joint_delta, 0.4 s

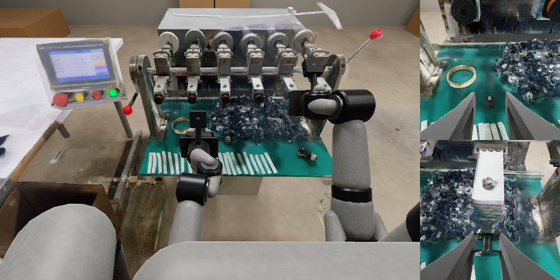R joints 2 6 2 -139 11 78 5, 583 -196 235, 84 2 -54, 3 -100 0, 24. L joints 32 2 -23 -139 -16 33 9, 525 87 166, 98 0 -22, 0 -100 0, 30. Torso joints 600. Base. Camera 63 58 600, 70 0 -71, 0 -100 0

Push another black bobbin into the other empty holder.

R491498500509500500496495 L500500500500500500500499 B500500500
